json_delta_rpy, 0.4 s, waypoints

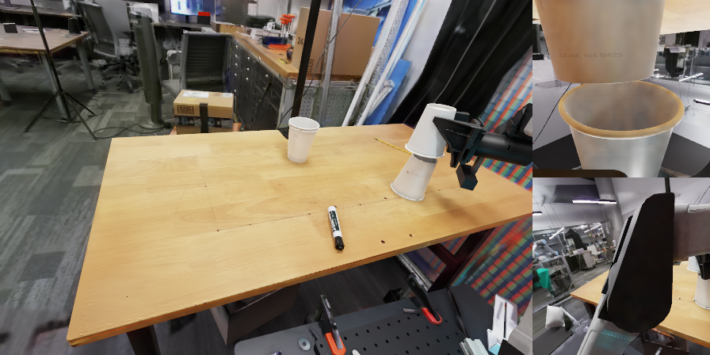R 439 -194 219, 71 70 -6, -70 71 1, 64. Camera 27 395 393, 76 -33 -56, -32 -94 11

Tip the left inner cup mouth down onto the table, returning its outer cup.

{"arm": {"position": {"x": -14.7, "y": 43.4, "z": 17.8}, "rotation": {"roll": -23.7, "pitch": 0.2, "yaw": 2.9}, "grip": 0.84}}
